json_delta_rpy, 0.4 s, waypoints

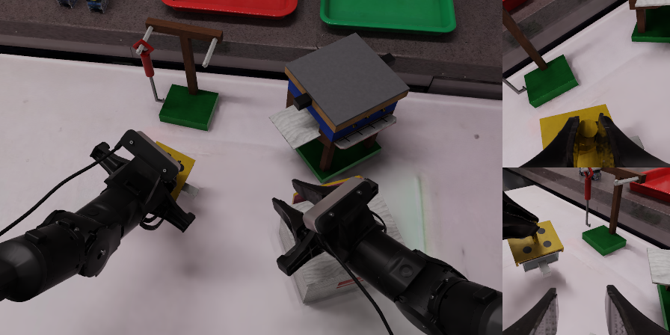R 307 -1 175, 63 72 -30, 75 -66 1, 33. L 357 174 139, 82 -23 -52, -45 -83 -34, 13. Camera 2 15 752, 51 6 -86, 11 -99 0

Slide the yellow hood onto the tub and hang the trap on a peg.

{"right": {"position": {"x": 27.2, "y": -41.6, "z": 23.9}, "rotation": {"roll": 2.6, "pitch": -1.9, "yaw": -2.4}, "grip": 0.34}, "left": {"position": {"x": 33.1, "y": -8.1, "z": 38.2}, "rotation": {"roll": -1.7, "pitch": -1.9, "yaw": 3.3}, "grip": 0.00}}
